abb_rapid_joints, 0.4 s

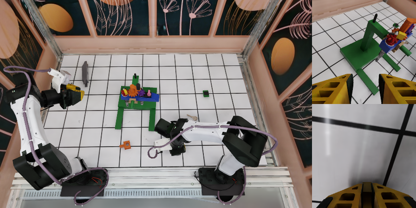R joints 59 91 45 -43 0 -42, 127 -103 16, 1 0 -100, 99 17 1, 10. L joints 28 74 72 -70 60 53, 281 290 283, 54 -70 -47, -68 -69 25, 29. Camera -167 -5 967, 49 -1 -87, -1 -100 1
T_ROB_R: MoveAbsJ [59.0,90.7,44.5,-43.0,0.2,-41.6], vmax, fine, tool0;
T_ROB_R: g_MoveTo 9.6;
T_ROB_L: MoveAbsJ [28.0,73.8,71.5,-69.7,60.4,53.0], vmax, fine, tool0;
T_ROB_L: g_MoveTo 28.6;

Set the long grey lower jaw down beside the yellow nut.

T_ROB_R: MoveAbsJ [58.6,89.7,45.2,-44.3,0.0,-42.1], vmax, fine, tool0;
T_ROB_R: g_MoveTo 24.1;
T_ROB_L: g_MoveTo 29.2;
